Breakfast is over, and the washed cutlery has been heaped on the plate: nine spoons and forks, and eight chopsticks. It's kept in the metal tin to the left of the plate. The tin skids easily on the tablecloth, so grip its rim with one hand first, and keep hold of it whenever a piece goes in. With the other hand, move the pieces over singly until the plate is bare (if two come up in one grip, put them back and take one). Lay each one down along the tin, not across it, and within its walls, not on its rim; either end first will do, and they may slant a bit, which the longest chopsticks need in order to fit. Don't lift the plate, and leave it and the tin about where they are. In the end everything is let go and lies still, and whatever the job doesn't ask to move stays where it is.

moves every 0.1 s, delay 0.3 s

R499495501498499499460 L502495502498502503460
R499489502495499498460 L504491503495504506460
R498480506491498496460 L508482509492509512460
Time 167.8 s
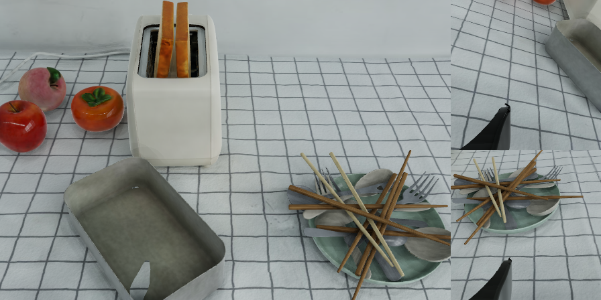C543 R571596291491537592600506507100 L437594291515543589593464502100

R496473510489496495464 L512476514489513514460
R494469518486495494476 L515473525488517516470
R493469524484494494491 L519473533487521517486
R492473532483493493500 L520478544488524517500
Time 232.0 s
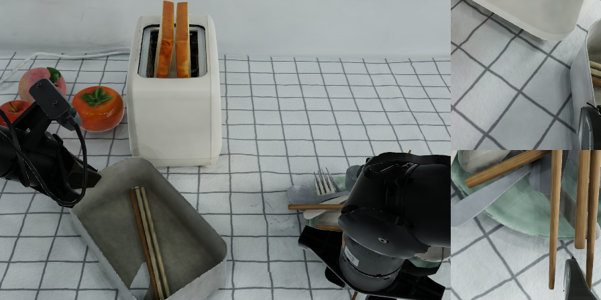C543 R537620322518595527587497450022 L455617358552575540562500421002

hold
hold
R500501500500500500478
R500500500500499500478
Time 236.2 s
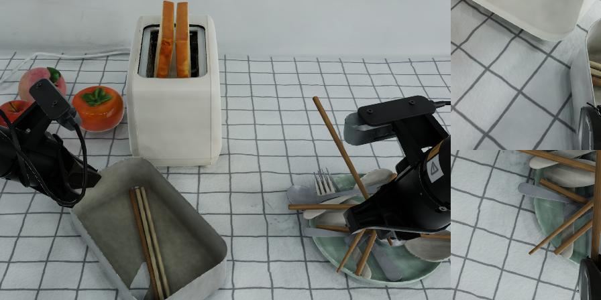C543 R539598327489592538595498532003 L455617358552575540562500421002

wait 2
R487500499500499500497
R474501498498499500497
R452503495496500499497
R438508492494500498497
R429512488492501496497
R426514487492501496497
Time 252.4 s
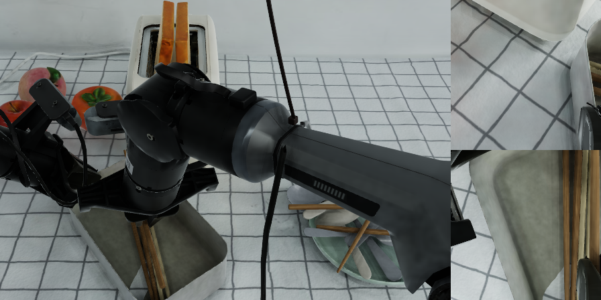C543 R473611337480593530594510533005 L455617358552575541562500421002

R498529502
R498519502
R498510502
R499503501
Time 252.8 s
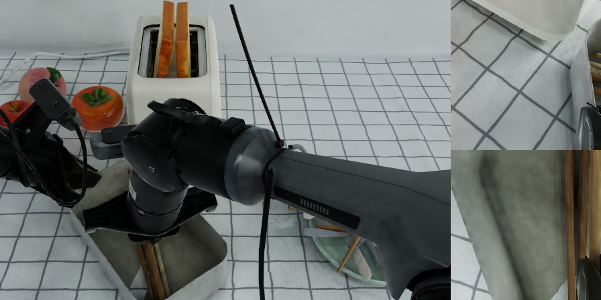C543 R473620337480593531594509533005 L455617358552575541562500421002

R499501501
hold
hold
R499500501501500500514
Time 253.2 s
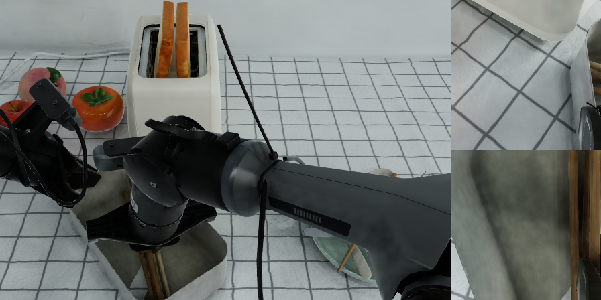C543 R472623337480593531594509533005 L455617358552575541562500421002

R499501501501500500509
R499501501501500500505
hold
hold
hold
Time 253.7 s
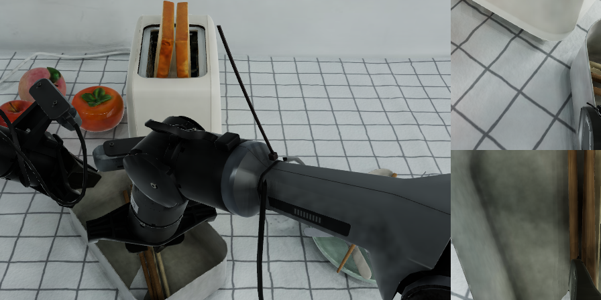C543 R472622338480593531594509533014 L455617358552575541562500421002

hold
hold
hold
hold
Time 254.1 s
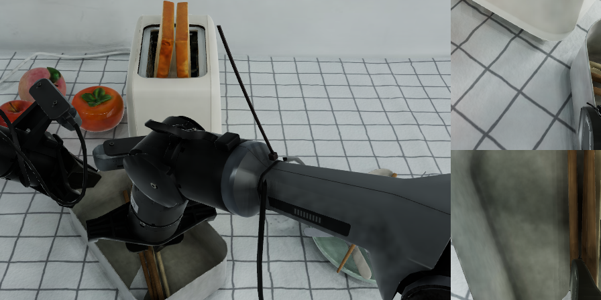C543 R472622338480593531594509533014 L455617358552575541562500421002

hold
R500487499
R500474499
R503456499
R505440498
R527444501502489498510
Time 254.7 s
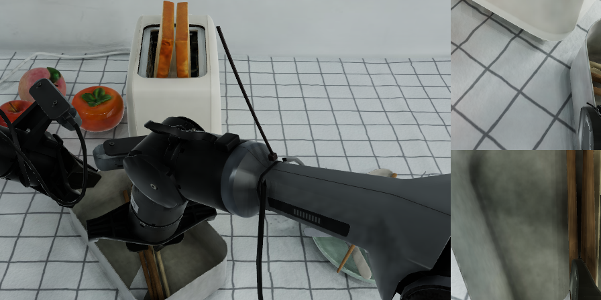C543 R472622338480593532594509533014 L455617358552575541562500421002

R548457503503479495510
R568476507505470493505
R579489511506467492500
R580494512506466493500
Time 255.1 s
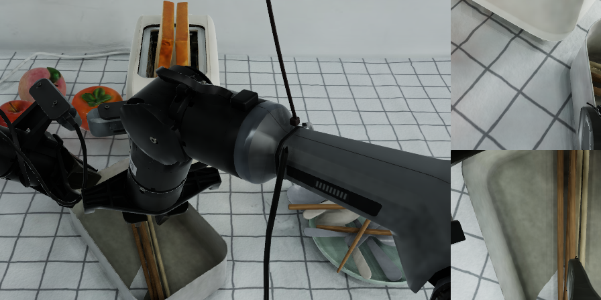C543 R478606338479593531591506542023 L455617358552575541562500421002

R579495512506467494500
R576495511507467495500
R574495510507466495500
R573495510507463494500
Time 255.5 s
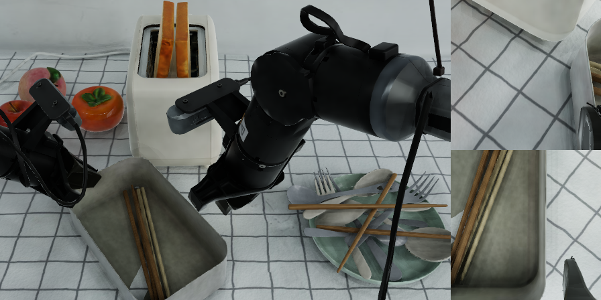C543 R506605342478594527570496571023 L455617358552575541562500421002

R574496509507461493500
R573497507506462493500
R571498504505463493500
R556498502504470495500
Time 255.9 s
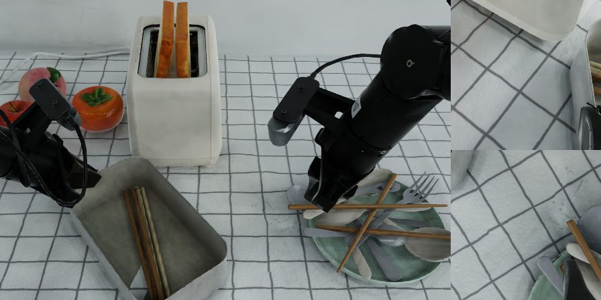C543 R531604346474594524538487592023 L455617358552575541562500421002

R542497500503477497500
R521496498501487499500
R507496497500493501500
R499496498499497502500
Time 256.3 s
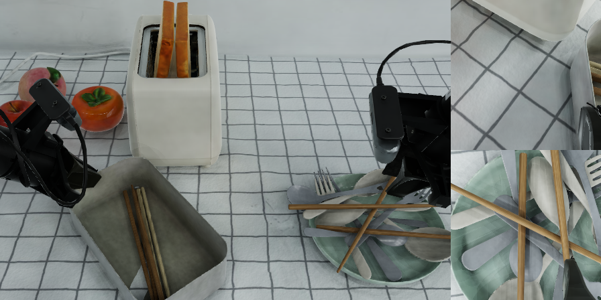C543 R553605349474594520504480598023 L455617358552575541562500421002

R497496498
R497496498
R497496498
R497496498
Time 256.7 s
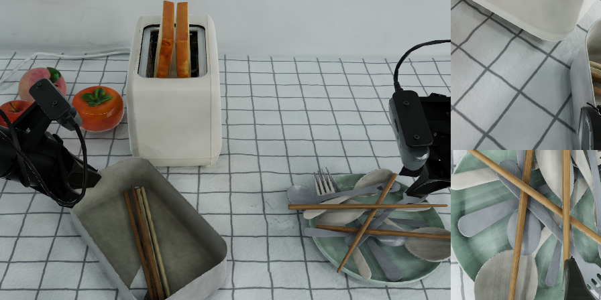C543 R555605349473594519498479598023 L455617358552575541562500421002

R497496498
R497496498
R497496498
R498497499
R499497499
R499498499
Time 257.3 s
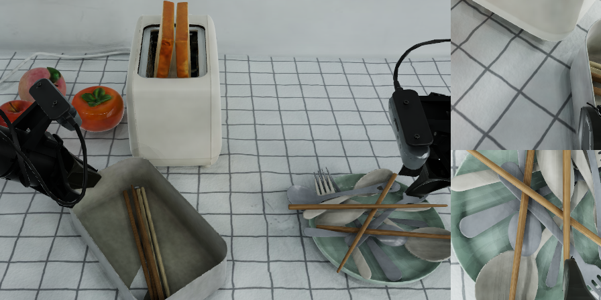C543 R555605349472594519498480598023 L455617358552575541562500421002

R499498499
R499498499
R499498499
R499498499
R499498499
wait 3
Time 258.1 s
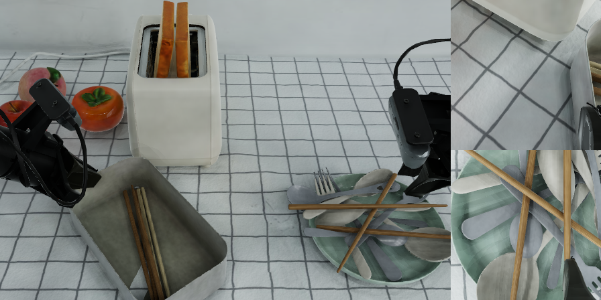C543 R554604349472594518498480598023 L455617358552575541562500421002

R500510501
R499518502
R499522502
R499524502
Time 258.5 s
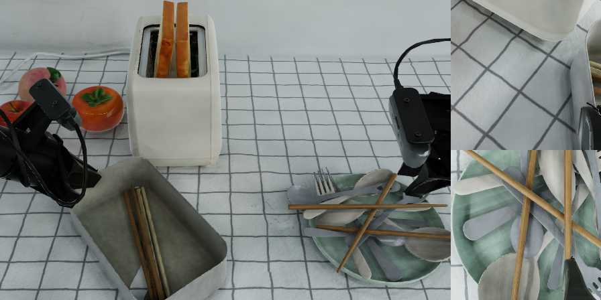C543 R554604348471594518498481598023 L455617358552575541562500421002

R498521502
R498518502
R497515501
R497513501
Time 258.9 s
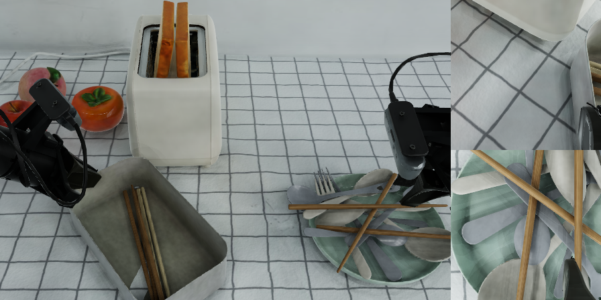C543 R554610348471594517498481598023 L455617358552575541562500421002

R497513501
R496513501
R496514501
R496512501
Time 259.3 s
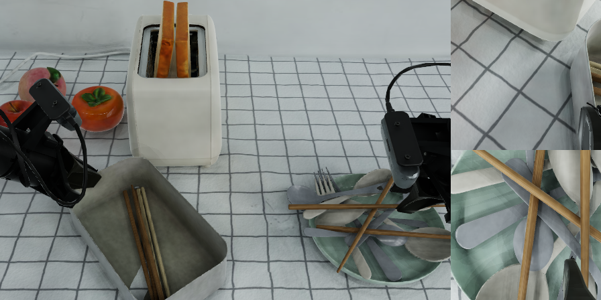C543 R554613349471594518498481598023 L455617358552575541562500421002

R496509500
R497506500
R497505499
R497505499
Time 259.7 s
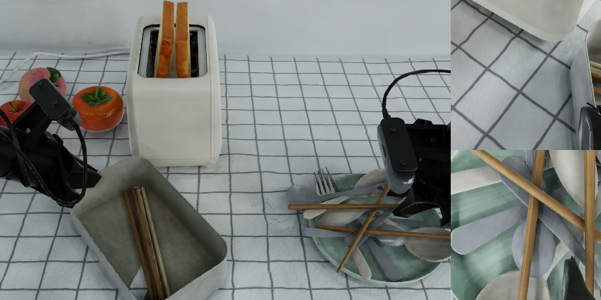C543 R554615349471594518499481598023 L455617358552575541562500421002

R497505499
R497505499
R497505499
R498504500
R499503500
hold
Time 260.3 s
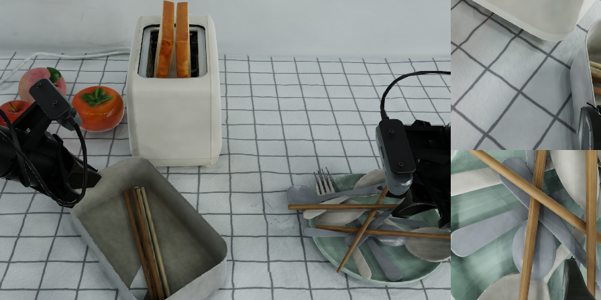C543 R553616349471594518498481598023 L455617358552575541562500421002

hold
hold
R500500500500500500477
R500500500500500500477
R500500500500500500490
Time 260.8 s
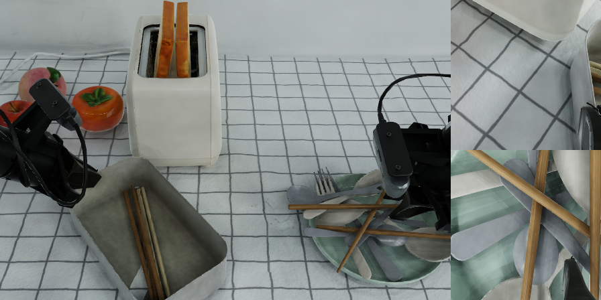C543 R553617349471594518498481598023 L455617358552575541562500421002

hold
hold
hold
R501489500
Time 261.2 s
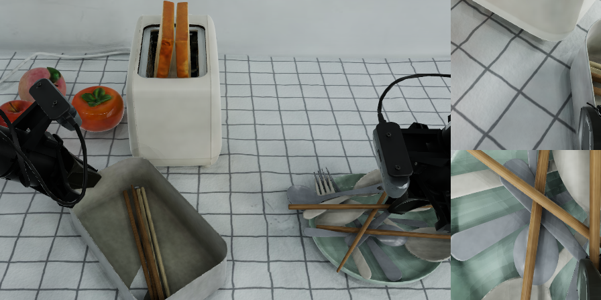C543 R553617349471594518498481598004 L455617358552575541562500421002

R501479500
R502467497500506501496
R503457493500511502496
R505462491499526505496
R505471491497538507496
R506481490496547509496
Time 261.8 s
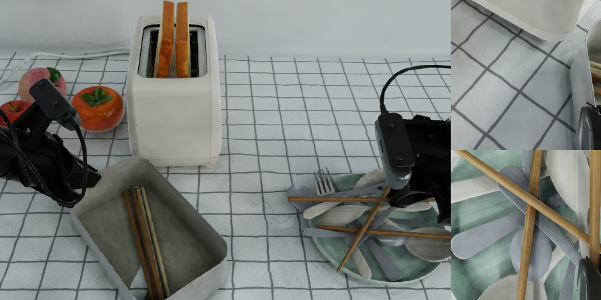C543 R553610349471594519503481598004 L455617358552575541562500421002

R507485491496550509496
R506486491498551509496
R506485491499552509496
R507485491499552509496
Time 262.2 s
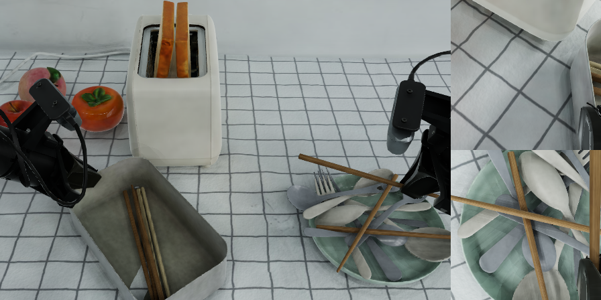C543 R553603345474593527548488587004 L455617358552575541562500421002

R507485491499552510496
R506488495500535506496
R505491499501519503496
R503493502502506500496
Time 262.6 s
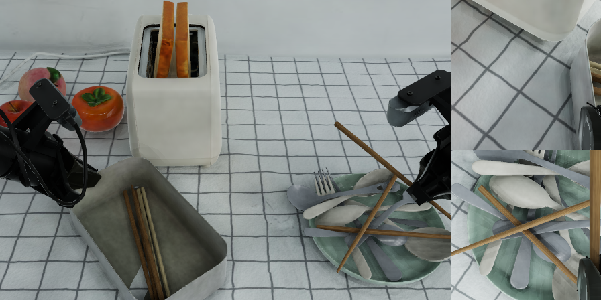C543 R555600341484592535588497547004 L455617358552575541562500421002

R502494502
R502494502
R502494502
R502494502
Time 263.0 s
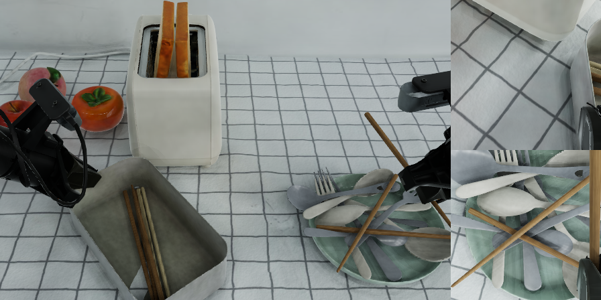C543 R555599340488592536595500532004 L455617358552575541562500421002

R502494502
R502494502
R502494502
R502495502
R501496501
R501498501
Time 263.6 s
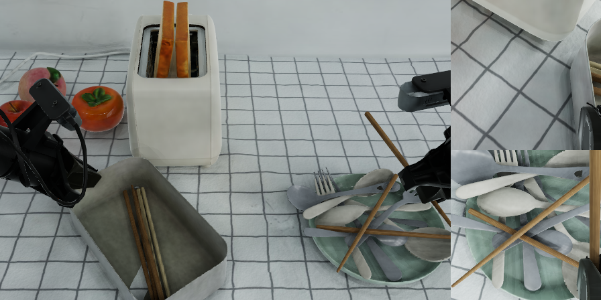C543 R555599340488592537595499532004 L455617358552575541562500421002

hold
hold
hold
R488500499499500501496
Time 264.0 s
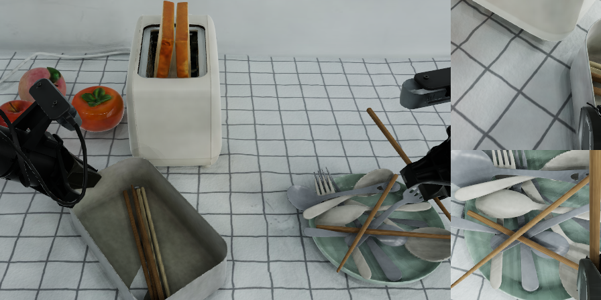C543 R556598341489592538595499532004 L455617358552575541562500421002

R476500498
R455502495497500503496
R440503494495500504496
R429506492492500505496
R425508490491500505496
R423509488491501504496
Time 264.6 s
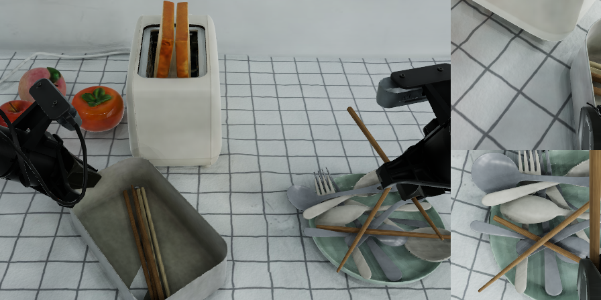C543 R543598340486592538594501533004 L455617358552575541562500421002

R423510488491501503496
R424510488491501503496
R425510488492501503496
R425511488492500502496
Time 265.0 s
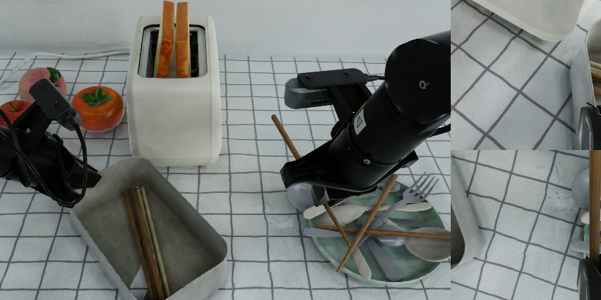C543 R517599337480593531594510533004 L455617358552575541562500421002

R425512488492500502496
R433512489492500502496
R442512489492501502496
R462517491494501501496
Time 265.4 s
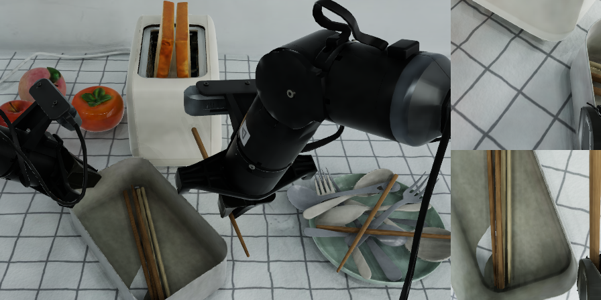C543 R491602334476594525593516533004 L455617358552575541562500421002

R477523493495501500496
R491528496496501499496
R495530499
R497530500
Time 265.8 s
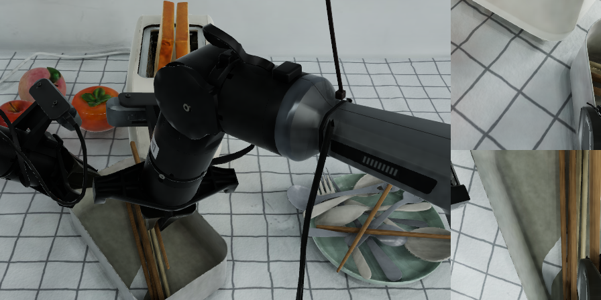C543 R476606332474594520593519531004 L455617358552575541562500421002

R498532500
R499532499
R499531499
R499522499
